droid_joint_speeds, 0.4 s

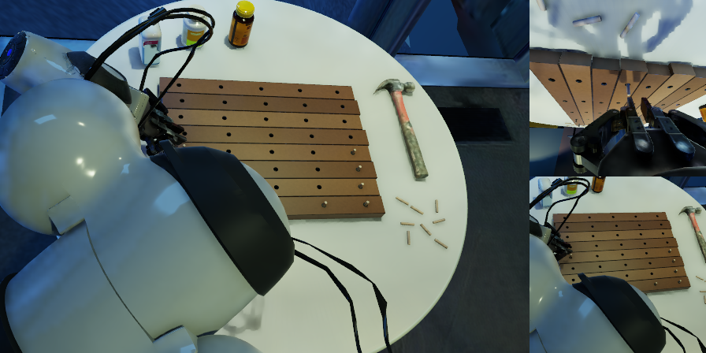R joints 51 48 -28 -96 -24 125 125, 626 158 67, 17 -67 -72, 97 22 3, 18. Camera 105 192 850, 48 -22 -85, -6 -98 21

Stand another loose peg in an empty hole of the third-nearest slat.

[-0.25, -0.37, 0.16, -0.32, 0.40, 0.30, -0.35, 0.80]
